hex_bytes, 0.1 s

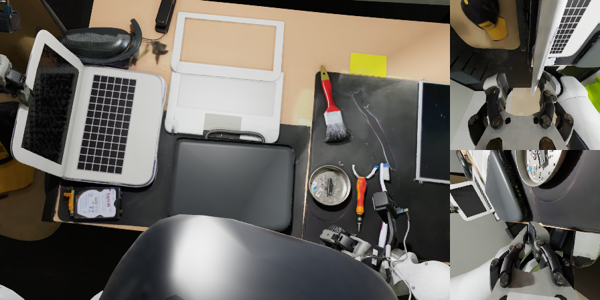R 206 956 22, -63 66 42, 55 75 -36, 0. L -397 800 268, -3 98 -21, 99 1 -11, 62. Camera 1024, 0 98 21, 100 0 0

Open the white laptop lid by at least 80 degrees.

800800800800800800FFF7E88577A38008008007F8
